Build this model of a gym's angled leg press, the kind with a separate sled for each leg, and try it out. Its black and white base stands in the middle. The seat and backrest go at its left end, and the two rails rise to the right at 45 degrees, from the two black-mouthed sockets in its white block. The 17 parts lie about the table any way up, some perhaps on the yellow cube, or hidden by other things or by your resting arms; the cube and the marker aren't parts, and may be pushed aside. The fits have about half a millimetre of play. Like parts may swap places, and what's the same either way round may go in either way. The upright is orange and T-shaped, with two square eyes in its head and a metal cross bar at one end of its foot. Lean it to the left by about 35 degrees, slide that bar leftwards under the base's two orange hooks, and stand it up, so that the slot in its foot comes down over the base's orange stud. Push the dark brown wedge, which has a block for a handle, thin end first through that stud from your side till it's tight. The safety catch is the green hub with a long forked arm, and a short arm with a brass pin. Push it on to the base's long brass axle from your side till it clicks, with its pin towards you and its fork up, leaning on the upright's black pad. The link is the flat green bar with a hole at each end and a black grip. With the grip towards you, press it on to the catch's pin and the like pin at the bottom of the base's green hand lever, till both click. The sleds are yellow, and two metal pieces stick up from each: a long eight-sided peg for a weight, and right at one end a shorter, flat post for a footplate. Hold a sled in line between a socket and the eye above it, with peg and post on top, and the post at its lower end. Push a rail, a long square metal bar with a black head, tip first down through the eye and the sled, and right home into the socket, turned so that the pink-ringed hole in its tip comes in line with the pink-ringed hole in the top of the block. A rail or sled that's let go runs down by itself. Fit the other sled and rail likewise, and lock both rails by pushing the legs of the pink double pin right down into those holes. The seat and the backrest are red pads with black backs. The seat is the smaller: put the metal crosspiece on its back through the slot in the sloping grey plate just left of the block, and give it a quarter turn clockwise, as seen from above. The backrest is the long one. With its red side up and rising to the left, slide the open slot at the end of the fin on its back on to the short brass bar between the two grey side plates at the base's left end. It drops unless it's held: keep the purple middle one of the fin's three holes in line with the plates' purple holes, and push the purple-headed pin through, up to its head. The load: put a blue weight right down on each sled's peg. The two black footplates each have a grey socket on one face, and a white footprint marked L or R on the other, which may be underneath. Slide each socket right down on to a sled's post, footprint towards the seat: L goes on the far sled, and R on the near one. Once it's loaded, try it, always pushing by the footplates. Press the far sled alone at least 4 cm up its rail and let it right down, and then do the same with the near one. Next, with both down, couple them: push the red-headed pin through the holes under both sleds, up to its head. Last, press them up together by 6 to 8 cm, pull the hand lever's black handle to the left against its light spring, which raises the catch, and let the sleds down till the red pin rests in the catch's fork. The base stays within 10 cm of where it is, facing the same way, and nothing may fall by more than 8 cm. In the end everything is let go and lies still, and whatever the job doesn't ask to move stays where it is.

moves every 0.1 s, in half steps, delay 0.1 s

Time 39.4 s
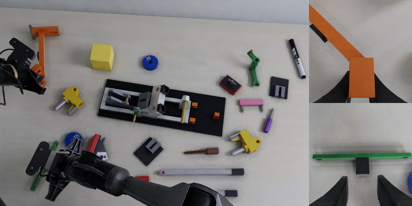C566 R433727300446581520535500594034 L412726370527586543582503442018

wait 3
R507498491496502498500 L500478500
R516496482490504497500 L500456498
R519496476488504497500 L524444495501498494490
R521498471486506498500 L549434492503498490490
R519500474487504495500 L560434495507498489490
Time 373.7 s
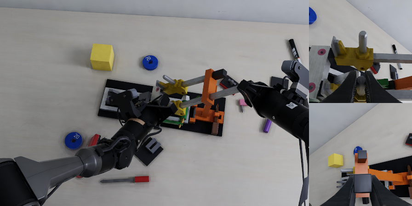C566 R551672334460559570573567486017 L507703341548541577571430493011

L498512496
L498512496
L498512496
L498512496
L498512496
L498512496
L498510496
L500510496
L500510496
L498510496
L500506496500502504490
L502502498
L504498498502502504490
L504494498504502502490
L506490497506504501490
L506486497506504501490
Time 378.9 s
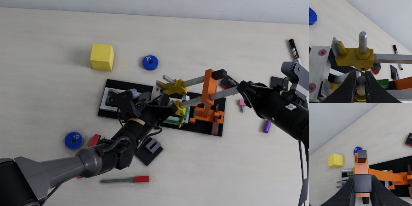C566 R551672334460558571573567486017 L506703341548541578571430493011

R485520506494496501490 L506480499508504501490
R485520506494496501490 L506482499508502499490
R485520506494496501490 L508482499508504499490
R485520506494496501490 L506480499508504499490
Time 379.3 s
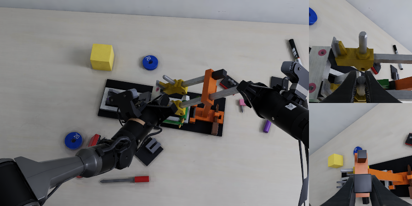C566 R551672334460558571573567486017 L506703341548541578571430493011

R485520506494496501490 L506482499508502499490
R485520506494496501490 L506482499508502499490
R485520506494496501490 L506480499508504499490
R485518506494496501490 L506480499508504499490
R485520506494496501490 L506482499508502499490
R485518506494496503490 L508482499508502499490
R484518504494496503490 L506480499508504501490
R484520504494496501490 L506480499508504501490
R485520506494496501490 L506482499508502499490
R485520506494496501490 L506482499508502499490
R484518504494496503490 L506480499508504501490
R484518504494496503490 L506480499508504501490
R485520506494496501490 L506482499508502499490
R485520506494496501490 L506482499508502499490
R484518504494496501490 L506480499508504499490
R484518504494496503490 L506480499508504499490
R485520506494496503490 L506482499508502499490
R484520504494496501490 L508482499508502499490
R488514503 L506480499508502499490
R496504502498500500490 L506480499508502501490
R500500500 L506480499510504501490
L506482499510504501490
L506482499508502499490
L506480499508502499490
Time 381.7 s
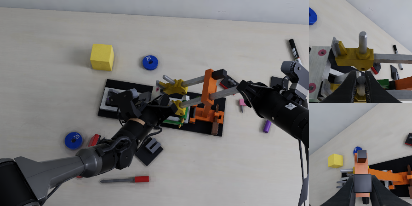C566 R551672334461559571573567485017 L506703341548541578572431493011

L506480499508504499490
L506482499508504499490
L506480499508502499490
L506480499508502499490
L506480499510504501490
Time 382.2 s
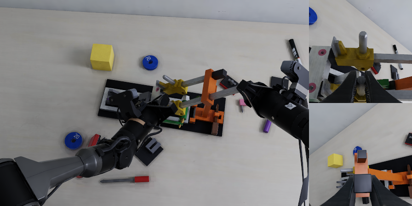C566 R551671334461559570573567485017 L506703341548541578571430493011

L506480499510504501490
L506480499510502499490
L506480499510502499490
L506480499510504501490
L506480499510504501490
L506480499510502499490
L506480499510502499490
L506480499510502499490
L506480499510504501490
L506480499510504501490
L506482499508502499490
L506482499508502499490
L506482499508502501490
L506482499508502501490
L506482499508504501490
R504498500 L504480504508502497490
R506494499 L505480507505498493490
R506494499 L505480507505498493490
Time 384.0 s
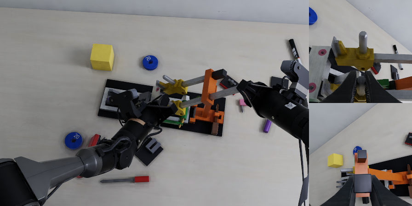C566 R551671334460559570573567485017 L506703341548541578571430493011

R506492499 L503480508505498493490
R504494500 L503480508505498493490
R504494500 L505480507505498493490
R504494500 L505480507505498493490
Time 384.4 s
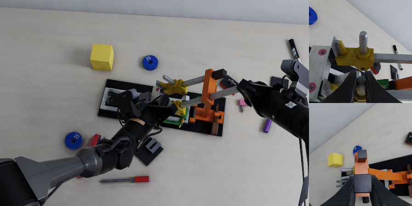C566 R551671334460560570573567485017 L506703341548541578571430493011

R504494500 L505478507505498493490
R504494500 L505478507505498493490
R504494500 L505480507505498493490
R504494500 L505480507505498493490
R504494500 L505478507505498493490
R504494500 L503480508505498493490
R504494500 L503480508505498493490
R502494500 L505478507505498493490
R502494500 L505480507505498493490
R504494500 L505480507505498493490
R504494500 L505480507505498493490
R502494500 L505480507505498493490
R502494500 L505478507505498493490
R504494500 L505478507505498493490
R504494500 L503480508505498493490
R502494500 L503480508505498493490
R502494500 L505480507505498493490
R504494500 L505480507505498493490
R502494500 L505480507505498493490
R502494500 L505480507505498493490
R504494500 L505480507505498493490
R502494500 L503480508505498495490
R502494500 L503482508505498495490
R502494500 L503482506505498495490
R502494500 L503482506505498495490
R502494500 L503482506505500495490
R502494500 L503482506505500495490
R502494500 L503482506504498496490
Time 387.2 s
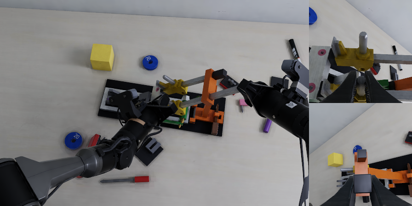C566 R551672334460560569573567484017 L507703341548541578571430493011

R502496500 L503484506
R502494500 L503482506
R502494500 L503482506504498496490
R502496500 L503482506
R502496500 L503482506504498496490
R502496500 L503482506504498496490
R502496500 L503482506
R502496500 L503482506
R502496500 L503482506
R502496500 L503484506
R502496500 L503484506
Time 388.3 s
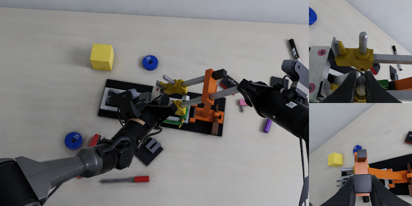C566 R551672334460560569573567484017 L507703341548541578571430493011

R502496500 L503486506
R502496500 L503486506
R502496500 L503484506
R502496500 L502484504
R500496500 L502486504
R500496500 L502486504
R502496500 L503486506
R500496498 L503486506
R500496498 L503486506
R502496500 L502486504
R500496500 L504482504506502499490
L508480501508504501490
R500496500 L508480501510504501490
R500496498 L508478501510504501490
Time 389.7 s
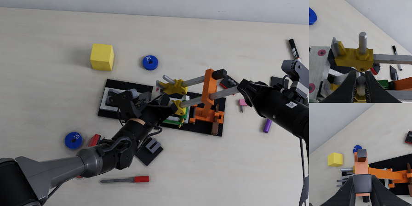C566 R551672334460560569573567484017 L507702341548541578571430493011

R500496498 L508480501510504501490
L508480501510504501490
L508480501510504501490
L508480501510504501490
L508480501510504501490
L508480501508504499490
L508480501508504499490
L508480501508504499490
R496502500 L506480501508502499490
R492506501 L506480501508502499490
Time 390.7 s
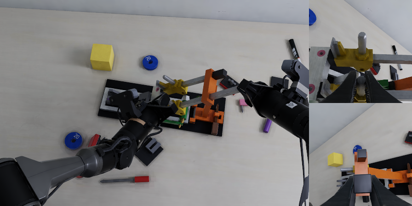C566 R551672334460560569573567484017 L507702341548540578571430492011

R490510503 L508480501508504499490
R488514503498500500490 L506480501508504499490
R486518504494498501490 L508480499508504499490
R482522502490496501490 L508480499508504499490
R482520502490496501490 L508480499508502499490
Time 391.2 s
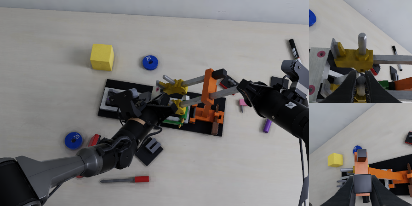C566 R551671334460560570573567484017 L507702341548540578571430492011

R484520502490496501490 L508480499508502499490
R484520502492496501490 L508480499508504501490
R486520502492496503490 L508480499508504501490
R486520504492496503490 L508480499508504501490
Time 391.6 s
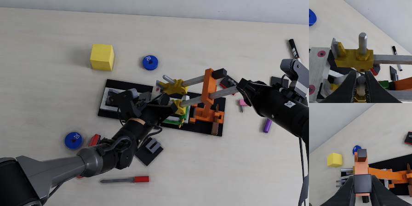C566 R551671334461560569573566484017 L507703342548540578571430492011

R486520502492496503490 L508480499508504501490
R486520502492496503490 L508480499508504501490
R486520504492496503490 L508480499508504501490
R490514501494498501490 L508480499508504501490
R496506500498498500490 L506482499506504501490
R500500500500500500490 L506482497506502499490
L506484497506502499490
R498504500 L506484499506502499490
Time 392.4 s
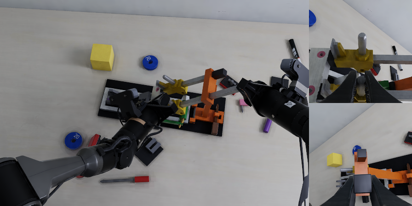C566 R551671334461560569573566484017 L507702342548540578571431492011

R496504500 L506484499
R496504498 L506484497
R496504498 L506484499
R496504500 L506484499
R496504500 L506484497
R496504498 L506484499
R496504498 L506484499
R500500500 L500498498500500500490
R502498500 L496510498498500500490
R502498500 L496514498496500500490
R502496500 L492522497494498501490
R502494500 L490526497492498503490
R502494502 L488532497490496503490
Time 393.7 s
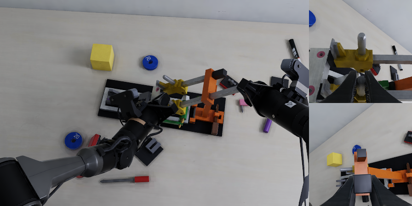C566 R551671334460561569573566484017 L507702342548540578572431491011

R504492502 L486536498490496503490
R504492502 L486538498488496503490
R502492502 L484542498486496504490
R502492504 L482548498486496504490
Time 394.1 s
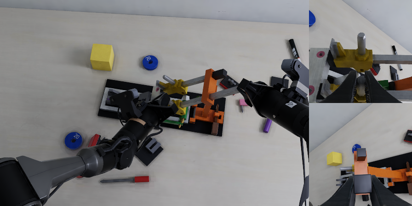C566 R551671334460561568573566483017 L507702341548540578572431491011

R502492504 L482548498486494504490
R502492504 L483546496486496504490
R502492504 L483546496487496506490
R502492504 L482546498487496506490
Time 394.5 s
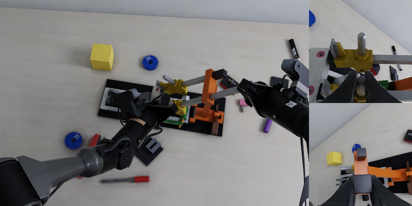C566 R551671334460561568573566483017 L507702342548539578571430491011

R502492504 L482546498487496506490
R502492504 L484546498487496506490
R502492504 L483546496487496506490
R502492504 L483546496487496506490
R502492504 L483546496487496506490
R502492504 L482546498487496506490
R502492504 L482546498487496506490
R502492504 L484546498487496506490
R502492504 L483546496487496506490
R502492504 L483546496487496506490
R502492504 L483546496487496506490
R502492504 L482546498487496506490
R502492504 L482546498487496506490
R502492504 L483546496487496506490
R502492504 L483546496487496506490
R502492504 L483546496487496506490
R502492504 L482546498487496506490
R502492504 L482546498487496506490
R502492504 L483546496487496506490
R502492504 L483546496487496506490
R502492504 L483546496487496506490
R502492504 L482546498487496506490
R502492504 L481546496487496506490
R502492504 L483546496485496506490
R502492504 L483546496485496506490
R502492504 L483546496487496506490
R502492504 L483546496487496506490
R502492504 L481546496487496506490
R502492504 L481546496487496506490
R502492504 L482546498485496506490
R502492504 L481546496485496506490
R502492504 L483546496487496506490
R502492504 L485546496487496506490
R502492504 L483546496485496506490
R502492504 L481546496485496506490
R502492504 L483546496487496506490
R502492504 L483546496487496506490
R502492504 L483546496485496506490
R502492504 L483546496485496506490
R502492504 L483546496487496506490
R502492504 L481546496487496506490
R502492504 L481546496485496506490
R502492504 L483546496485496506490
R502492504 L483546496485496506490
R502494504 L483546496487496506490
R502494504 L483546496487496506490
R502492504 L481546496485496506490
R502494504 L481546496485496506490
R502492504 L483546496485496506490
R502492504 L483546496485496506490
R502492504 L483546496485496506490
R502492504 L483546496487496506490
R502494504 L483546496485496506490
R502492504 L483546496485496506490
R502492504 L483546496487496506490
R502494504 L483546496485496506490
R502492504 L483542496487496506490
R502492504 L485538496489496505490
R502494504 L487534495491496505490
R502494504 L489530495490498503490
R502492504 L490526497492498503490
R502492504 L492522497492498503490
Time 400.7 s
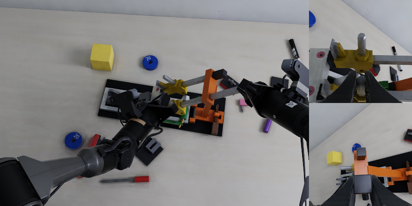C566 R551671333460561568573567483017 L507702342548539579571431491011

R502494504 L494518497494498503490
R502494504 L494514497
R502492504 L496510496496500502490
R502492504 L498506496498500502490
R502492504 L498504496
R502494504 L500500496500500502490
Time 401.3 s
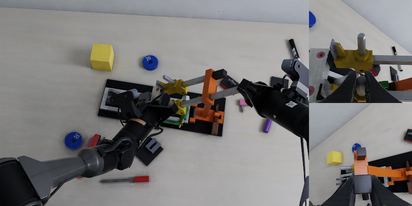C566 R551671333460561568573567483017 L507702342547539579572431491011

R502492504 L502496496502502500490
R502494504 L502492496
R502494504 L504488498504502500490
R502492504 L506484497
R502494504 L504484498
R502494504 L504486498
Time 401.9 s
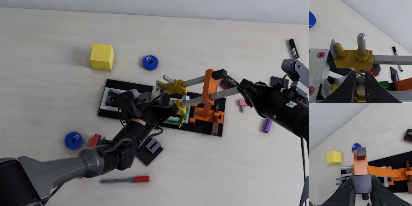C566 R551671333460561568573567483017 L507702342547539579572431491011

R502492504 L505486495
R502494504 L504486498
R500492504 L504486498
R502494504 L504486498
R502492504 L504486496
R502494504 L504486498
R496498504 L504486498
R493502505 L504486498
R491504505 L504486498
R489508507500500498490 L504486498
R487512508496498496490 L504486498
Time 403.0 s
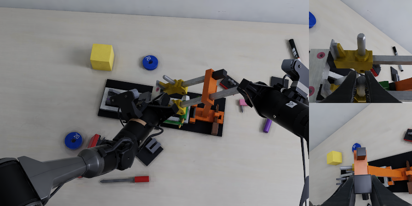C566 R551671333460561568573566483017 L507702342547539579572431491011

R483516506490492497490 L505486495
R485516506490492499490 L505486495
R486516504492492499490 L505486495
R486516504494494499490 L506486497506504499490
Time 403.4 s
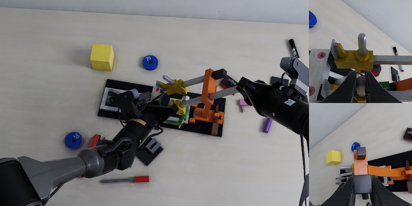C566 R551671334460563567573566482017 L507702342547539579572431492011

R486516504496494498490 L506486497506502497490
R486516504496494498490 L506486497
R486516504496494498490 L506484497
R486516504496494498490 L506486497
R486516504496494498490 L506486497
R490512503496496500490 L506484497
R496504500498498500490 L506486497
R500502500500500500490 L506486497
L506484497
L506484497
L506486497
L506486497
L506486497
L506486497
L506484497
L506486497
L506486497
R502498500 L500504496500502500490
R506494499 L494518497496500502490
R506494499 L492522497494498503490
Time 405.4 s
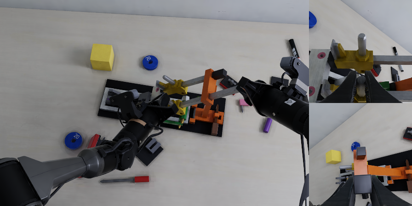C566 R551671334460563566573566482017 L507702341547539579572431491011

R506494499 L490530497493498505490
R502494498 L486538498491498505490
R502494500 L484542498489498505490
R502494500 L482546498487496508490
R502494500 L482552498487496508490
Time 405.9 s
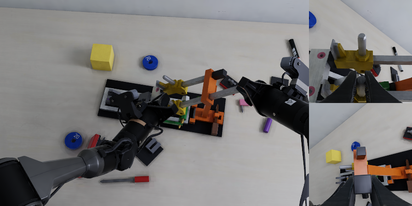C566 R551671334460563566573566481017 L507702341547539579572431491011

R502494500 L479556496485496510490
R502494498 L477562497483496510490
R502494498 L475562497483496510490
R502494500 L475562497483496510490
R502494500 L477562497483496510490
R502494498 L479562494483496510490
R502494500 L479562494483496510490
R502494500 L477562497483496510490
R502494500 L477562497483496510490
R502494500 L477562497483496510490
R502494498 L477562497483496510490
R504494500 L477562497483496510490
R504494500 L477562495483496510490
R504494500 L481558494485496510490
R504492502 L481558494485496510490
R504494502 L481558494485496510490
R504494500 L481558494485498510490
R504492500 L481558494485498510490
R504492502 L481558494485496510490
R504492502 L481558494485496510490
R504494500 L481558494485498510490
R504494500 L479558494485498510490
R504492502 L481558494483498510490
R504492502 L481558494483496510490
R504494502 L481554492485498510490
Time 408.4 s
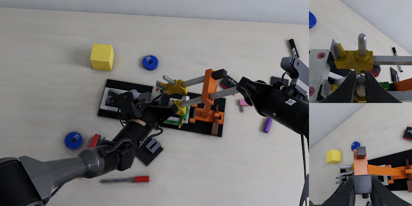C566 R551671334460563566573566481017 L507703342547539579572431491011

R504494502 L483550492487498510490
R504492502 L485546492489498509490
R504494500 L487542491489498509490
R504494502 L485538494491498509490
R504494502 L485534496493498509490
R504494502 L485534496491498509490
R504494500 L485536496491498509490
R502494500 L485536496491498509490
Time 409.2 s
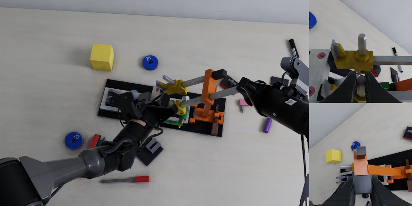C566 R551671334459563566573566482017 L507703341547538580572431491011

R502494500 L485536496491500509490
R504494502 L485536496491500509490
R504494502 L485536496491498509490
R502494502 L487536495491500509490
R504494502 L485536496491500509490
R504494502 L485536496491498509490
R502494502 L487536495491498509490
R502494502 L485536496491500509490
R502494502 L485536496491500509490
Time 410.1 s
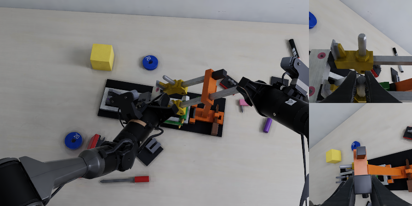C566 R551671334459563566573566482017 L507703341546538580572431491011

R502494500 L485536496491500507490
R502494500 L487536495491500507490
R502494500 L487536493491500507490
R502494502 L487536493491500507490
R504494502 L487536495491500509490
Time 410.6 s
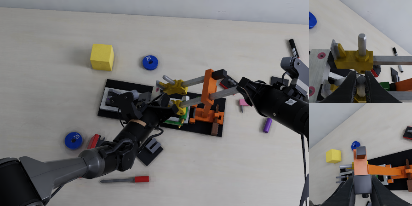C566 R551671333459563566573566482017 L507703341546538580572431491011

R502494502 L485536496491498509490
R502494502 L485536496491498509490
R504494502 L485536496491500509490
R502494502 L485536496491500509490
R502494502 L485536496491498507490
R502494502 L487536495491500507490
R502494502 L485536496491500509490
R502494502 L485536496491498507490
R504496500504502500490 L485538496491500507490
R506496501506502501490 L485538496491500509490
R508500499510502501490 L483540496491498509490
R510500499512504503490 L483542494491500509490
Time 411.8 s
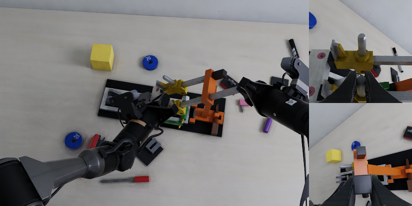C566 R551671333459563566572566482017 L507702341546538580572431491011

R512500501514504502490 L483544494491500507490
R512500503514504500490 L481546494489498505490
R513502505514506500490 L481548492487498506490
R513504509512508501490 L479552490485496506490
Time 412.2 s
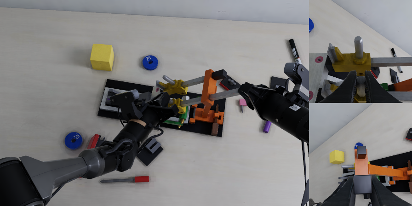C566 R552671332458559569571569486017 L507701342547535581573432487011

R513508511510508501490 L477558489483496506490
R516508512508508501490 L477560489483496506490
R514506514506510501490 L475560491481496506490
R514506514506510501490 L477560491481496506490
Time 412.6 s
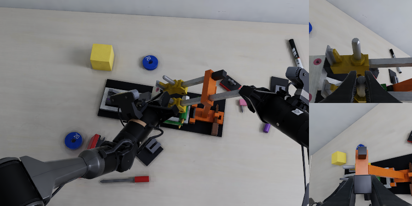C566 R552671331457556571571569488017 L507701342548534581573433486011

R514506514504510500490 L477560489479496507490
R514506516504510500490 L478560488478496505490
R514506516504510500490 L478562488479496507490
R514506516504510500490 L478562488478494505490
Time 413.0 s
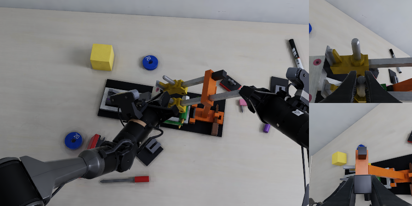C566 R552671331457556571571570488017 L507701342548534581573433485011

R514506516504510500490 L478562488478496505490
R514506516504510500490 L477562489478496505490
R514506516504510500490 L477562489478494505490
R514504514504508500490 L478562488479494507490
R512504513504506500490 L477562489479494507490
R511504511 L477562489479494507490
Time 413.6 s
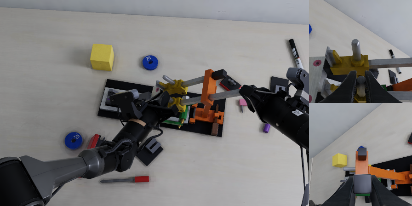C566 R552671332458554572570570488017 L507701342548534581573433485011

R509504509 L477562489479496507490
R509504509 L477562489479494507490
R509504507 L477562489479494507490
R509504507 L477562489479494507490
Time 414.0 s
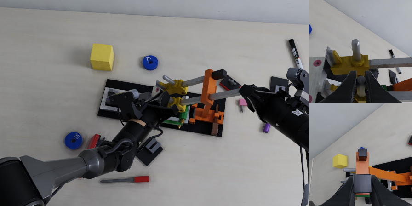C566 R552671332458554573570570489017 L507701342548534581573433485011

R507504507 L477562489479494507490
R507504507 L477562489478494505490
R509504507 L477562489478494505490
R509504507 L477562491478494505490
R509504507 L477562491476494505490
R507504507 L477562489476494505490
R507504507 L477562489478496505490
R509504507 L478562488478496505490
R509504507 L478562488476494505490
R509504507 L478562488477494507490
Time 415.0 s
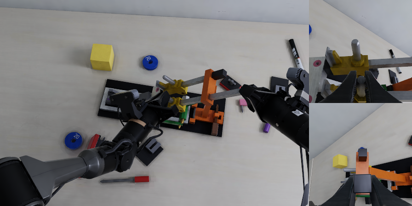C566 R552671332458554573570570489017 L507700342548533581573433485011

R507504507 L483548490482496504490
R507504507 L491520493490498499490
R509504507 L493506495492498497490
R509504507 L493510495492498497490
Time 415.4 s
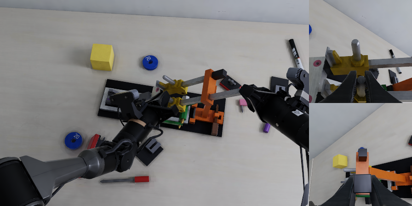C566 R552671332458554573570570489017 L507700342548533581573433485011

R507504507 L491512495492498497490
R507504507 L491512495490498497490
R507504507 L491512495490496497490
R509504507 L491512495490496497490
R509504507 L491512495490498497490
R507504507 L491512495490498497490
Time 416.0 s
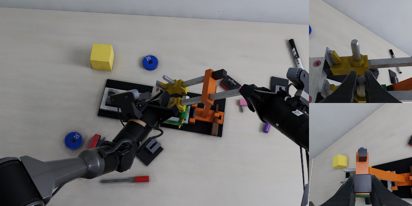C566 R552671332458554573570570489017 L507700342548533581573434484011

R507504507 L491512495489496495490
R507504507 L491512495489498495490
R507504507 L491512495490498497490
R507504505 L491512495489496495490
R507504505 L491512495489496495490
R507504505 L491512495490496497490
R507504505 L491512495490496497490
R507504505 L491512495490498497490
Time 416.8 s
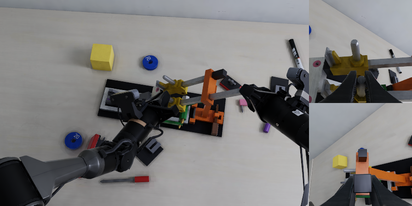C566 R552671332458554573570570489017 L507700342548533581573434484011

R505504505 L491512495489498495490
R507504505 L491514495489496495490
R504504504 L491512495489496495490
R504504504 L491512495489496495490
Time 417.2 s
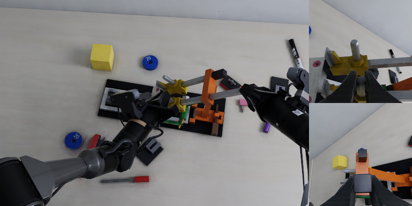C566 R552671332458553574570570489017 L507700342548533581573434484011

R504504504 L491514495489496495490
R504504504 L491514495489496495490
R504504504 L491512495489496495490
R504504504 L491512495489496495490
R504502504 L491514495489496495490
R504502502 L491514495489496495490
R504502502 L491514495489496495490
R502502502 L491514495489496495490
R504502502 L491514495489496495490
R504502502 L491512495492498497490
R504502502 L491512495492498497490
R504502502 L491512495494498499490
R504502502 L492512497494498501490
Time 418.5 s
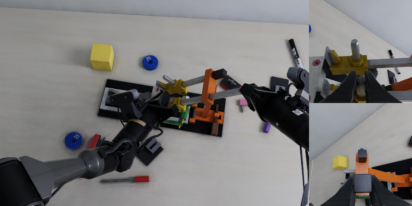C566 R552671332458553574570570489017 L507700342548533581572432485011

R504502502 L492512497494500501490
L494512497
L492512497
L492514497494498503490
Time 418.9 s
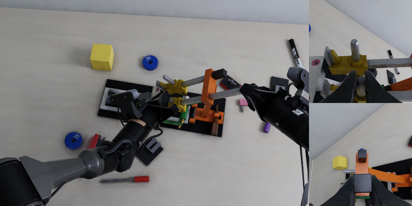C566 R553671333458553574570571488017 L507700342548533581571432486011

L492514497494498503490
L492514497
L492514497
L492514497
